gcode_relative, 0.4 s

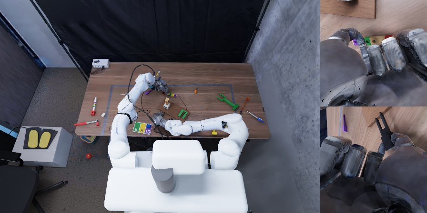R 437 65 34, 64 -27 -72, -43 -90 -5, 17, tips -48 -153 236, -46 -178 237, -25 -147 137, -3 -149 133, 15 -155 126. L 635 4 69, -57 -31 -76, 79 3 -61, 0, tips -61 164 219, -65 169 222, -35 153 129, -16 156 127, 5 164 120. Camera -160 41 1321, 48 2 -88, -1 -100 -2

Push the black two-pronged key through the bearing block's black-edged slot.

T1 G91 G1 X0.0 Y0.0 Z0.0 A0.0 B0.0 C0.0 S0.0
T2 G91 G1 X-12.4 Y-23.5 Z-21.4 A4.3 B0.4 C-1.1 S0.0
